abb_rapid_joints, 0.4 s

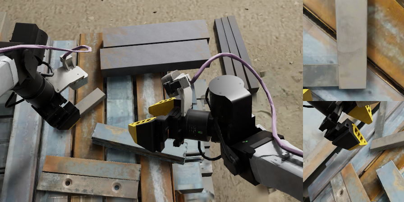R joints 27 99 50 25 -45 20, 340 27 160, 25 92 -29, 72 -38 -58, 94. L joints -3 114 88 -55 10 39, 405 227 72, 13 -18 -98, -68 -73 4, 71. Camera 48 9 735, 50 1 -86, 1 -100 0
T_ROB_R: MoveAbsJ [27.1,99.3,50.2,25.4,-45.2,20.4], vmax, fine, tool0;
T_ROB_R: g_MoveTo 93.9;
T_ROB_L: MoveAbsJ [-3.4,114.4,87.6,-55.2,10.1,38.9], vmax, fine, tool0;
T_ROB_L: g_MoveTo 71.4;

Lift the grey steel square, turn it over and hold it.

T_ROB_R: MoveAbsJ [24.8,104.2,51.4,44.7,-52.0,35.7], vmax, fine, tool0;
T_ROB_R: g_MoveTo 94.1;
T_ROB_L: MoveAbsJ [-3.3,114.4,89.4,-54.9,9.3,38.6], vmax, fine, tool0;
T_ROB_L: g_MoveTo 71.7;
